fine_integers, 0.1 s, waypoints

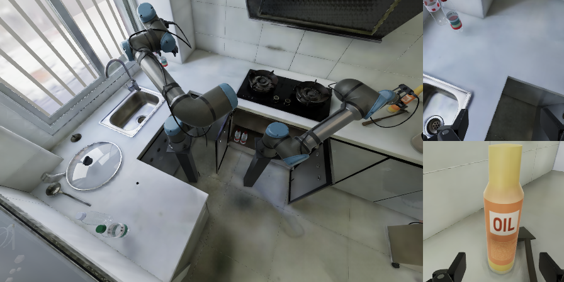R 375 -1218 118, 34 -84 -43, -93 -38 0, 87. L 369 366 419, 49 2 -87, 1 -100 -2, 87. Camera -562 7 977, 52 7 -85, 8 -100 -3
37491,-121787,11834,18642,-12535,11811,8686,36932,36619,41945,-30202,-141,-7896,8718

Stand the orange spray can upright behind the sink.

38145,-125106,10414,18664,-12474,11802,8716,36933,36620,41947,-30202,-141,-7897,8721
